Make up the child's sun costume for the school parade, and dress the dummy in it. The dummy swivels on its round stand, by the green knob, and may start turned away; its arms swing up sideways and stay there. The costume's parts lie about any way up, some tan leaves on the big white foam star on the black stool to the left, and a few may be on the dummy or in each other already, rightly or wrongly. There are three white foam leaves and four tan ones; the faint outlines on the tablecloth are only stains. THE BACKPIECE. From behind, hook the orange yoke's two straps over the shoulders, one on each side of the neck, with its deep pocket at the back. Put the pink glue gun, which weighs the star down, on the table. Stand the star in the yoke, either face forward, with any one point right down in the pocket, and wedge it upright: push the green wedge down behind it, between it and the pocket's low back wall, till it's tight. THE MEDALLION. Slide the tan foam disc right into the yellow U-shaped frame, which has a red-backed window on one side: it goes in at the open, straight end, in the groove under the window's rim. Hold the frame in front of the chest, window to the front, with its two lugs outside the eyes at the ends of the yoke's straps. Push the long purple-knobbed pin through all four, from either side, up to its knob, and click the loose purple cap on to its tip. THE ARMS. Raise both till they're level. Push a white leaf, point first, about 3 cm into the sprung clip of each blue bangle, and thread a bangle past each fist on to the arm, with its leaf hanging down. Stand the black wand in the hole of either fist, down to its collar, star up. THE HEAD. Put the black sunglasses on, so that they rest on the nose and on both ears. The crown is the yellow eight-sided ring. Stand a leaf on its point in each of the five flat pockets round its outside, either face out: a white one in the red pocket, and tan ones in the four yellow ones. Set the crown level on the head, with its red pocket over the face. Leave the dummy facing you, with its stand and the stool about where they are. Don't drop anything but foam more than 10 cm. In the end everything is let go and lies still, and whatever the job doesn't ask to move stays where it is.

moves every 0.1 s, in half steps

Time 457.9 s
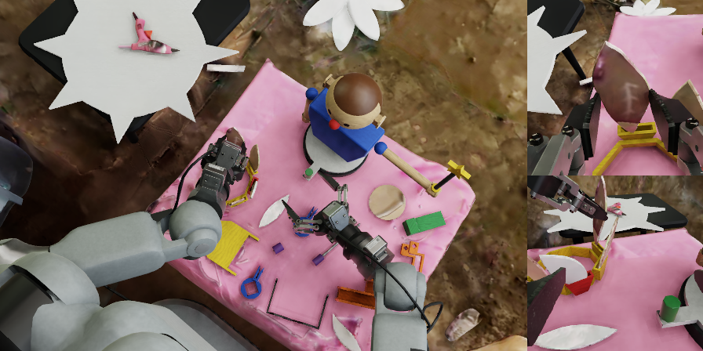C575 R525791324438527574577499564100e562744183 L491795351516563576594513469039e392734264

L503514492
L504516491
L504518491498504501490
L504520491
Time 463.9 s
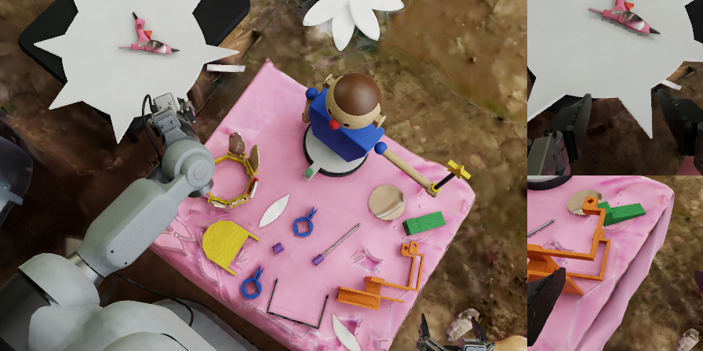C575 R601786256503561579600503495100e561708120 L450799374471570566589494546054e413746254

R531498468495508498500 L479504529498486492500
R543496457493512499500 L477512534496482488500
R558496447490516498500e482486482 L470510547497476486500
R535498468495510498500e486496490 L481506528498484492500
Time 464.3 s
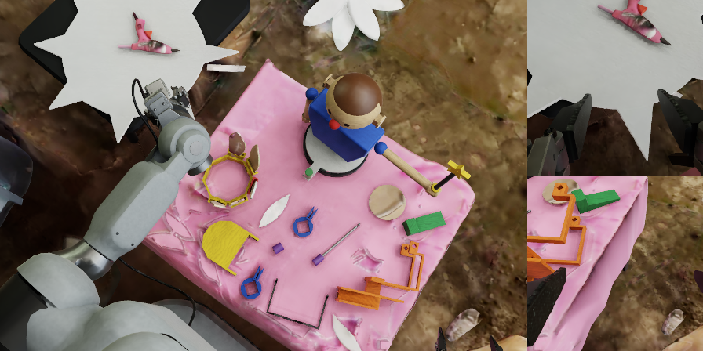C575 R609786249509565575599501487100e559706118 L447801380469573561582488556054e419747259

R533496469496510497500 L482508530495486491500e510500533
R543498457493512499500 L481514537495482487500e515500542
R556496448492516497500 L470508554498478488500
R537498467495510498500 L481506533498486492500
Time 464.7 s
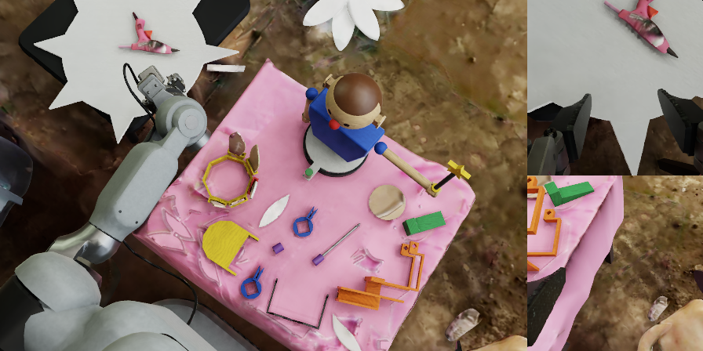C575 R617785242516567572598500479100e557704116 L444803386469577555575484564054e422748265

R512502485 L480510540496484488500
R500502496 L477520555493478481500
L477512550495480487500
L478512552494482485500
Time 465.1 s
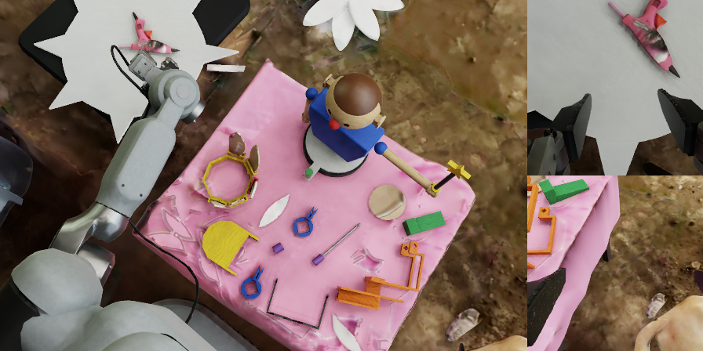C575 R618785241517568571597499478100e557703115 L441807395471583548564479574054e428747275

L483522558492478480500
L479512554496480484500
L484514551496482484500
L486522550493482483500
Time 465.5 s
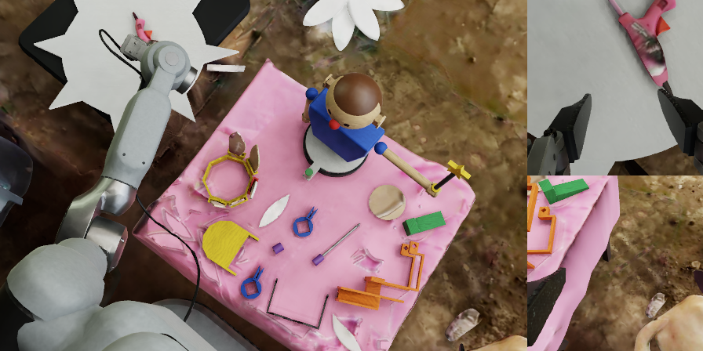C575 R618785240517568571597499478100e557703115 L439811405476588541552476582054e434744285

L481516555494482485500
L487508532497490490500
L491510523495492491500
L492510524495492491500
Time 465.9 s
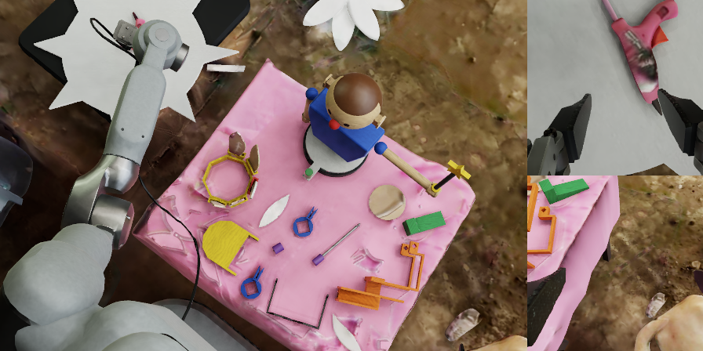C575 R618785240517568571597499478100e557703115 L438813411480591537544475586054e437741293

L490506528498490492500
L491506521499492494500
L492506515499494494500
L492504515499494494500
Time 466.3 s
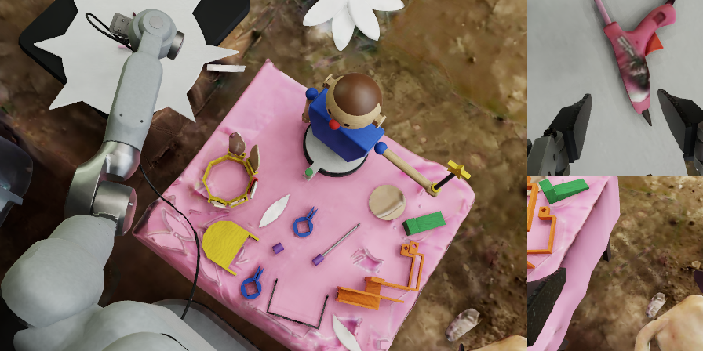C575 R618785240517568571597499478100e557703115 L437815416483592535539474588054e439737299

L491502514498494496500
L493502513498496496500
L494502514500496496500
L493502513500496496500
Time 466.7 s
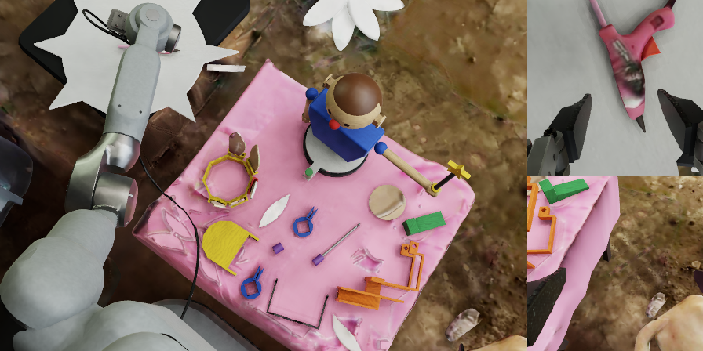C575 R618785240517568571597499478100e557703115 L437816418484593534536474590054e439736302

L495500507
L495498503
L495498503
L495498503
L495498503
L496498502
L496498502
L496498502
L496498502
L496498502
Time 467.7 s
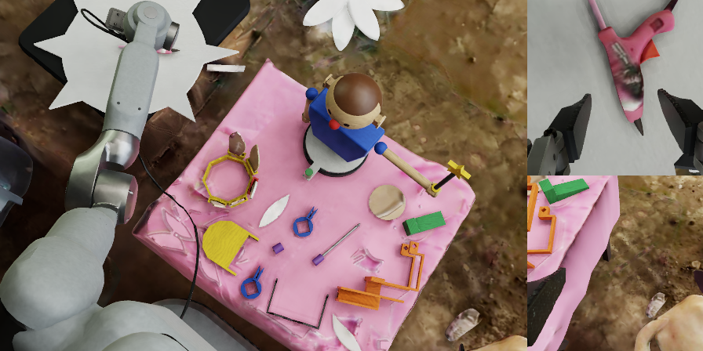C575 R618785240517568571597499478100e557703115 L436816419485593533535474590054e439735303

hold
hold
hold
R483486520501506502460
R468472542504512503460
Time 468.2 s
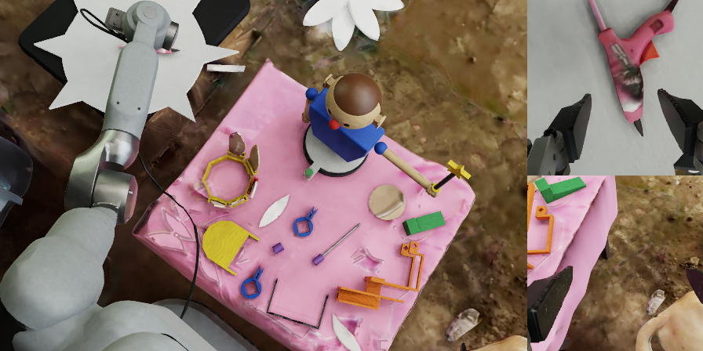C575 R618785240518569570597500475091e556704115 L436816419485593533535473590054e439735303

R453456561507512505460
R465468545506506503468
R464472548505504502480
R458478553505508502490e503516510
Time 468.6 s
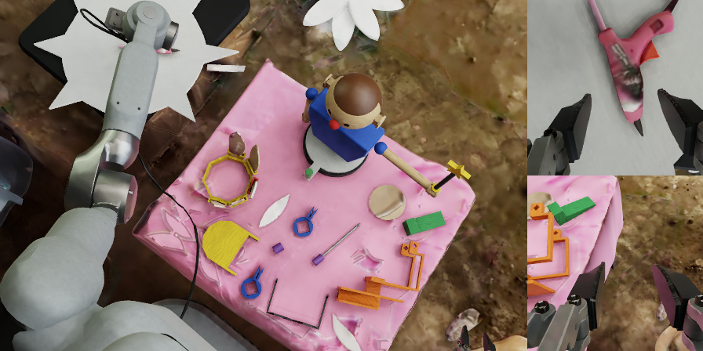C575 R610779250522567570594503467041e552709117 L436816419485593533535473590054e439735303

R445472567507508505500e506518515
R460482544504504503500
R463490546505502502500
R455500553e514520522
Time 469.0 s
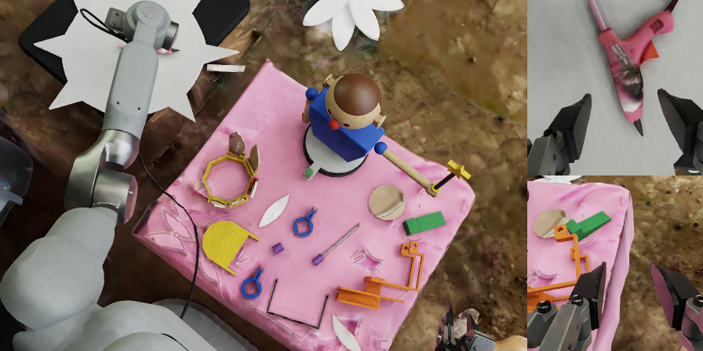C575 R603778259524566571593506463040e553713120 L436816419485593533535473590054e439735303

R446500564505502502500e521524527
R461496545
R460500544
R457504552503500501500e514528531
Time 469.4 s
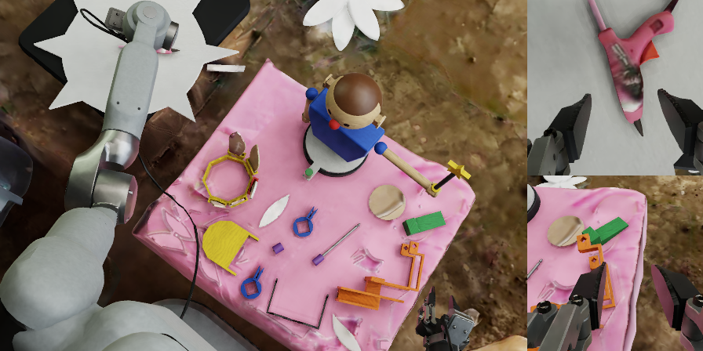C575 R595779268525565571592507461040e555718124 L436816419485593533535473590054e439735303

R443504564505500502500e515532537
R460500544
R460500544
R457504552504500500500e508530537
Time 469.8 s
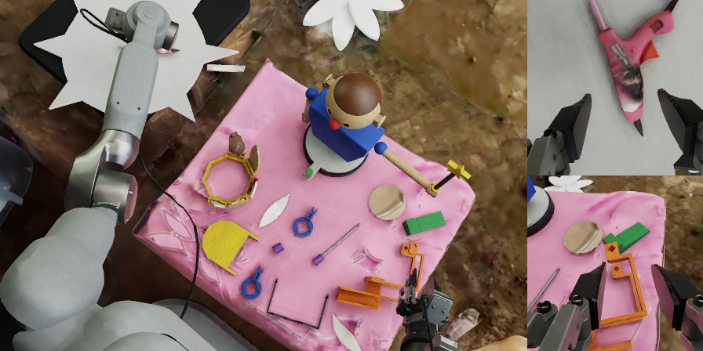C575 R587780277525564573592508461040e556723130 L436816419485593533535473590054e439735303

R445506563e509534543
R462506540
R462506540
R459510546504498498500
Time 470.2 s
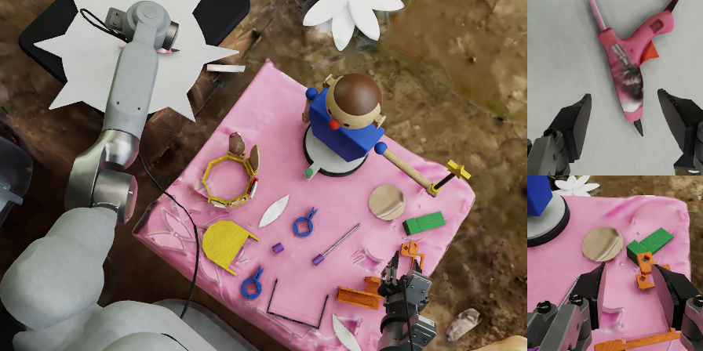C575 R579782286525563574592509462040e556729137 L436816419485593533535473590054e439735303

R445510558e503532546
R464508539e518514534
R462506540504496498500
R457512547504496495500
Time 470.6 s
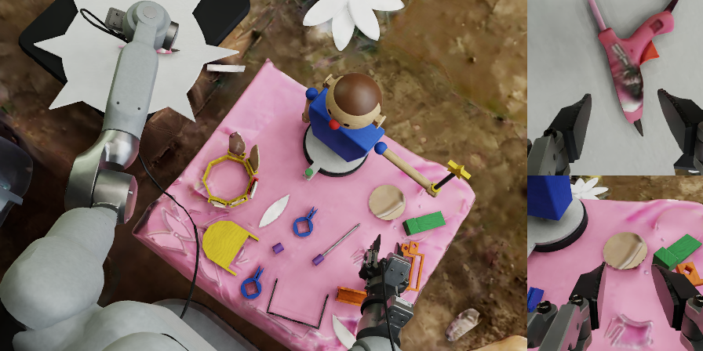C575 R571784294524561575593508463040e557734144 L436816419485593533535473590054e439735303

R445516554
R463510537
R463512537504498498500e504516534
R460518544504496495500e502518539
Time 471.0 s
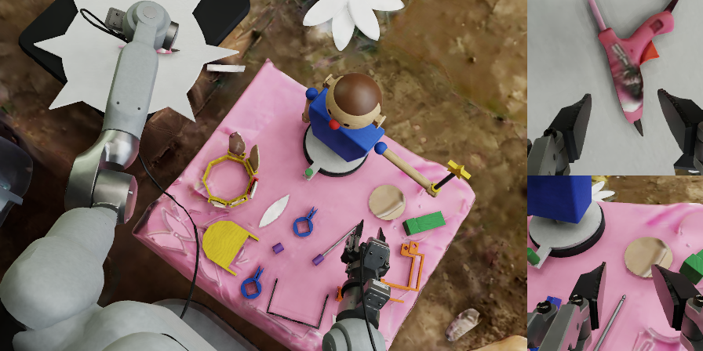C575 R563787302524559577593508465040e554739152 L436816419485593533535473590054e439735303

R443524550503494496500
R462514536
R464516535503498496500
R460522541505496493500
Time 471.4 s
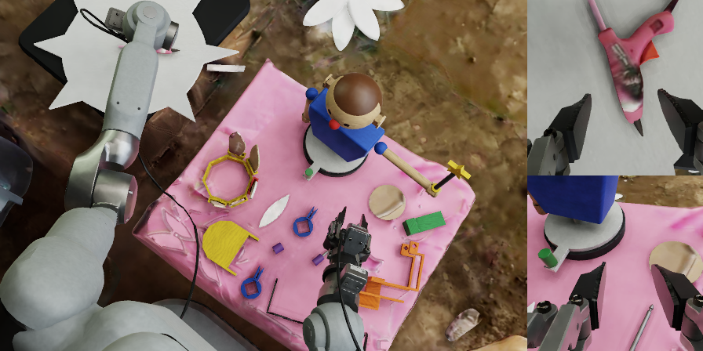C575 R554791310524557578594506467040e551743159 L436816419485593533535473590054e439735303

R444532547504494495500
R464522530
R464522530503496496500
R460526539505496493500
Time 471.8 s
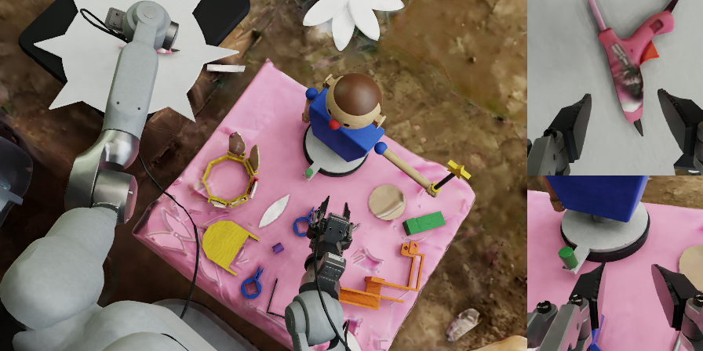C575 R546796317524554581595504470040e548746165 L436816419485593533535473590054e439735303

R448532543504496495500
R464524530503496496500
R473520526
R474516525502498495500
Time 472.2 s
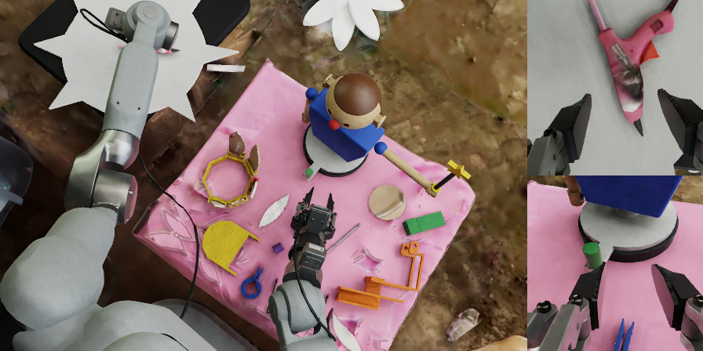C575 R539801323523552582596502472040e544748171 L436816419485593533535473590054e439735303

R472514524
R478512518503496496500e506502524
R486508516e513500520
R490506514
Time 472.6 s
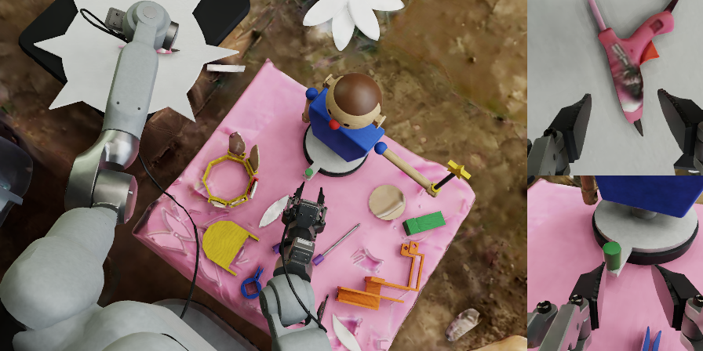C575 R535803326523551583596501473040e544749175 L436816419485593533535473590054e439735303

R492506511
R488502511
R491502509501498497500
R490502512e513498516
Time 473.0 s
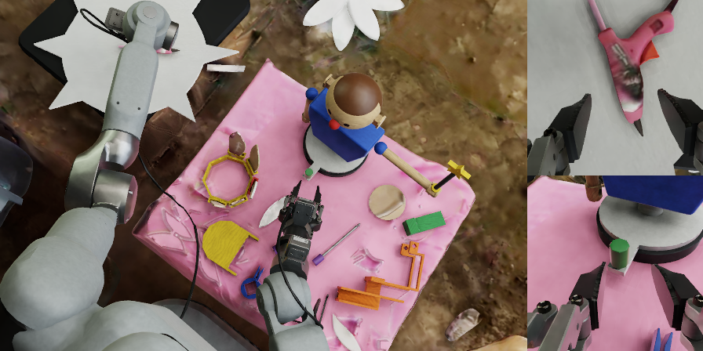C575 R533805327523551583596500474040e543749177 L436816419485593533535473590054e439735303

R492502511e515498517
R493498508
R499498503
R499498503
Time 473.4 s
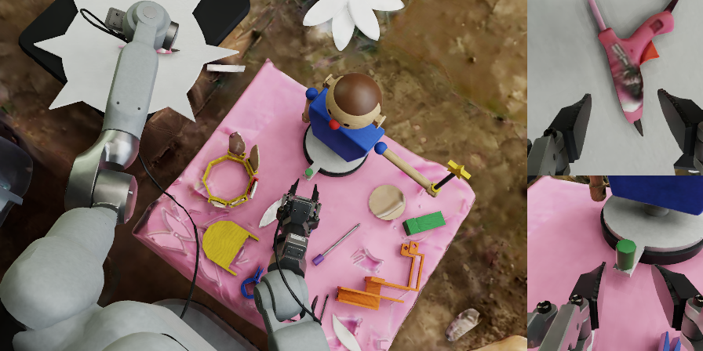C575 R532805328522551583597500474040e545749179 L436816419485593533535473590054e439734304

R500496504
R502496504
R500496504
R499496503
R499496503
R499496503
R499496503
R499496503
R499496503
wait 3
L498520510500498500496
L496542518500496500500
L494550514
L496548509496496502500
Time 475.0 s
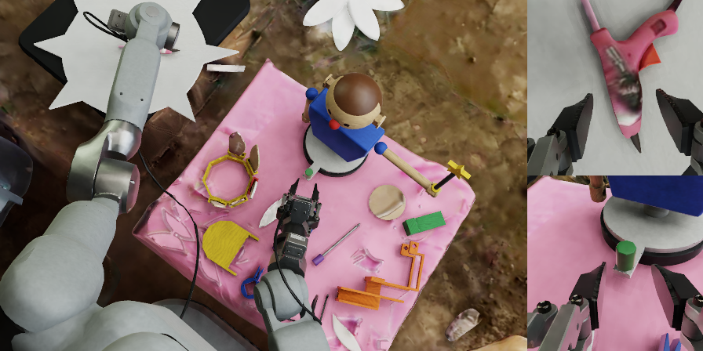C575 R532805328523551583597499474040e545749179 L435821422485593534533472590051e441732307

L495538507
L497532506
L496520502498500501460
L498508496498500501460
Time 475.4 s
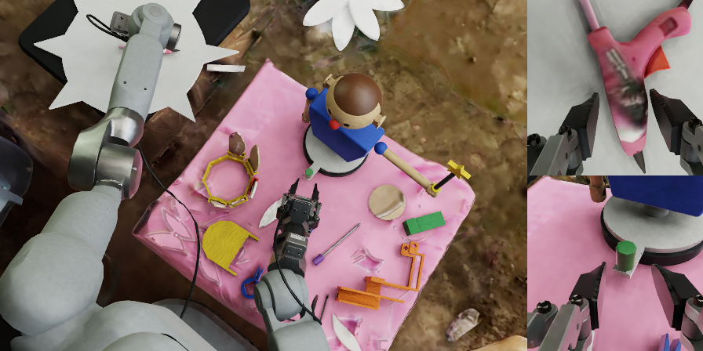C575 R532805328523551583597499474040e545749179 L435827424484593533532473591038e442727313

L499502498498500501460
L499502498498500501467
L499502498500500500467
L499502498500500500467
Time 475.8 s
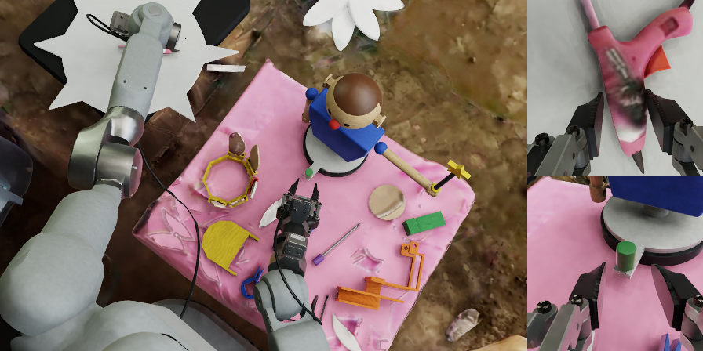C575 R532805328523551583597499474040e545749179 L435827424484593533532473591034e442727313

L499482498
L501462497
L504448503
L506446503
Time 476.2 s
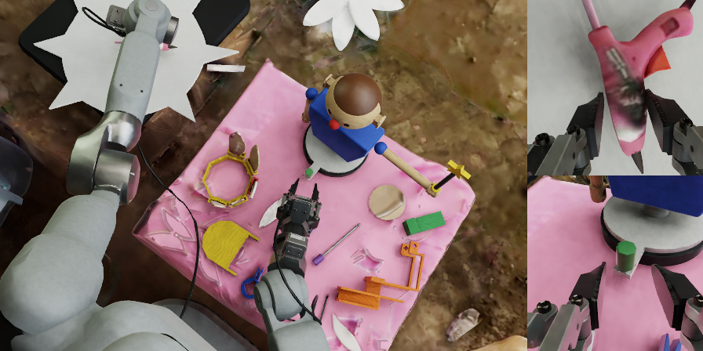C575 R532805328523551583597499474040e545749179 L434820424484593532531474591033e441729310

L504468503
L504490503
L504502498
L503504496
L503504496
L503504496
L504502498
L504502498
L504502498
L504502498
L504502498
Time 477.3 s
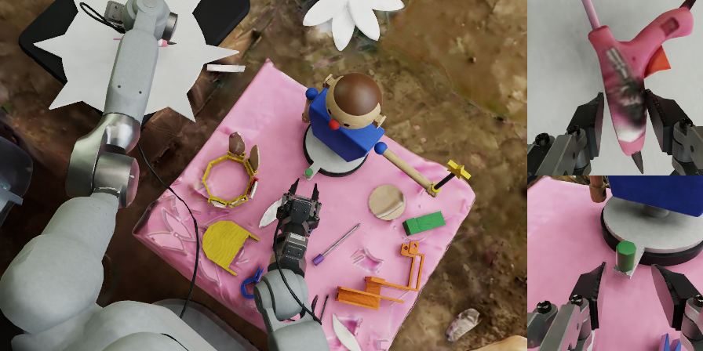C575 R532805328523551583597499474040e545749179 L434817424484593533532473591033e441730309

hold
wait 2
L504496469500506500490
L505490441500510500490
L503488428501510502490
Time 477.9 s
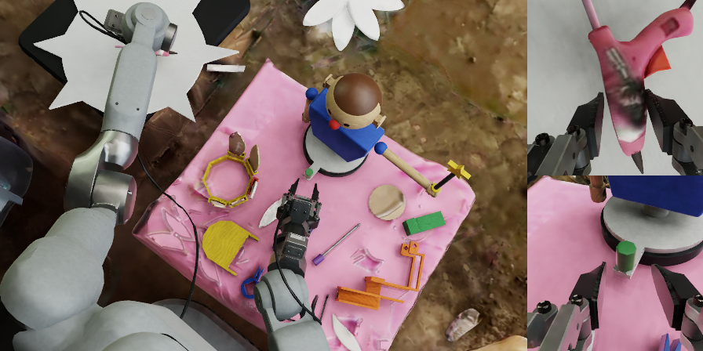C575 R532805328523551583597499474040e545749179 L435817416485594532535475590033e438736301

L502482431503510501490
L505480432503512501490
L502482431503512501490
L504482430502512499490
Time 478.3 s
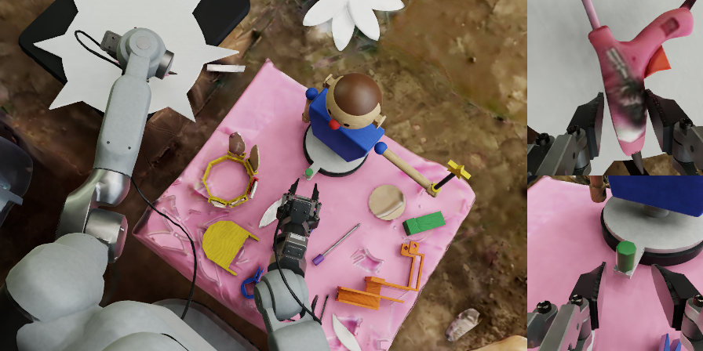C575 R532805328523551583597499474040e545749179 L437814402488593534543474587033e433744285

L503484428502510499490
L501482429503510501490
L503484428501510502490
L503484428501512502490
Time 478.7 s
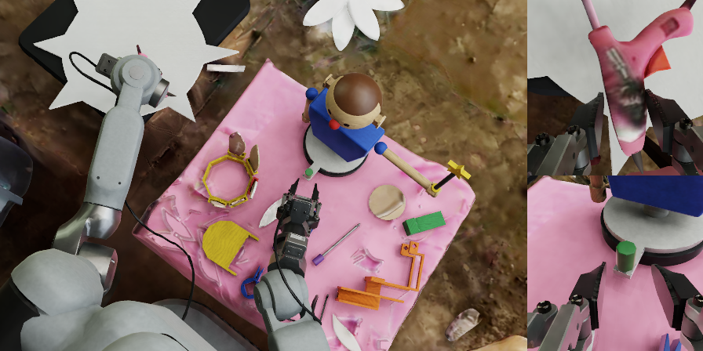C575 R532805328523551583597499474040e545749179 L438811387490593535549474583033e428748271

L506484429502512499490e454504434
L503484428502510499490e446498436
L501482428501512502490
L505482427501512502490
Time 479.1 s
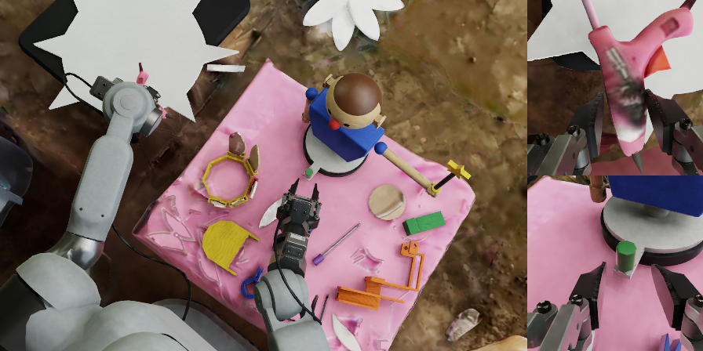C575 R532805328523551583597499474040e545749179 L439809373493593536555473579033e420748258

L509486426501512502490
L509488426500512500490e438480442
L510486425500512500490e428472448
L505486427502514504490
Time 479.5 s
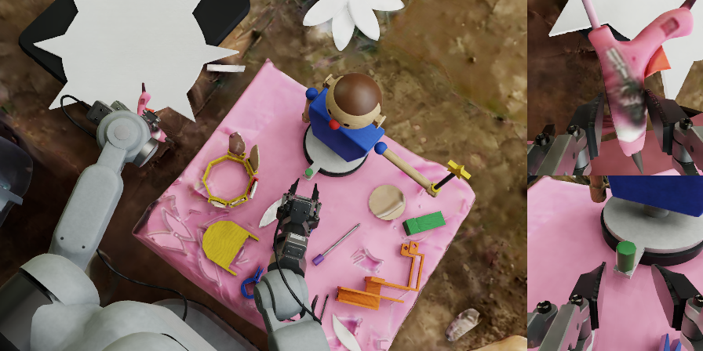C575 R532805328523551583597499474040e545749179 L440807358496593536561474575033e410744246

L513490426501514502490
L515494425500512500490e444466448
L515496425500512500490e436458455
L513496426501514502490
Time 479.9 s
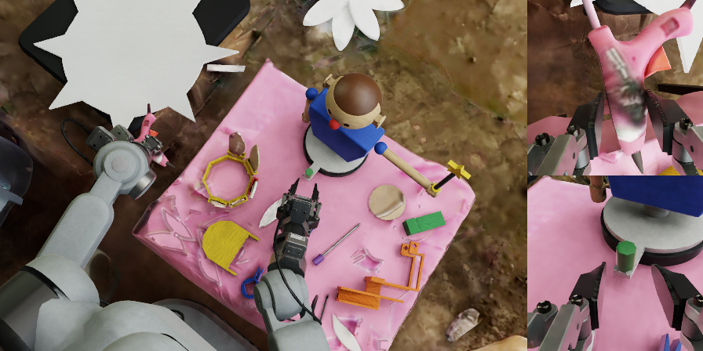C575 R532805328523551583597499474040e545749179 L442806344498593536567474570033e400738236

L517498424500514500490
L521502424500512500490e453456457
L521506424500512500490e448452466
L521506424500516500490
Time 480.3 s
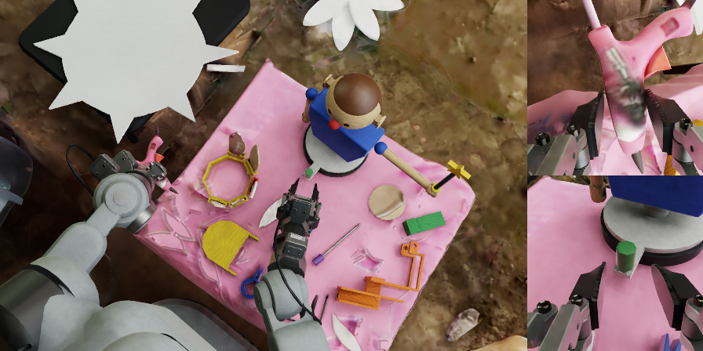C575 R532805328523551583597499474040e545749179 L446806330502593537572473564033e393731227

L521508424500514500490
L524510424500512500490
L527514423497512499490e465458480
L528514424497512499490e459456490
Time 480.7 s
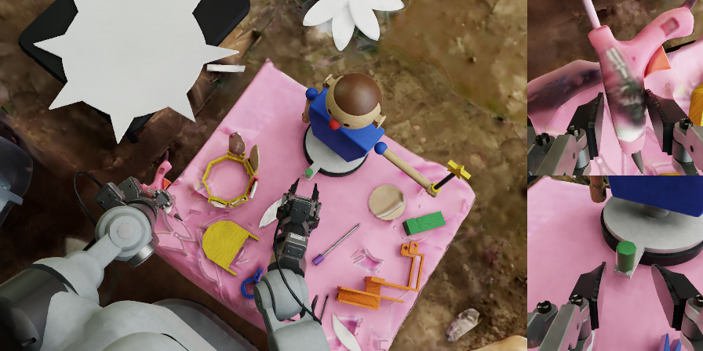C575 R532805328523551583597499474040e545749179 L450809316504593537577473558033e388723220

L526512425500514500490
L526512428499512498490
L517510451497508499490
L514506461497506499490e480482506
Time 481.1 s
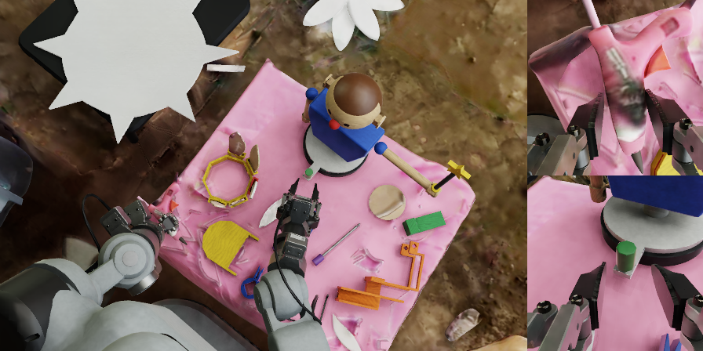C575 R532805328523551583597499474040e545749179 L454811305507593536581474553033e384718217

L514504466500506500490e479482511
L515506463500508500490
L514506470
L509504475
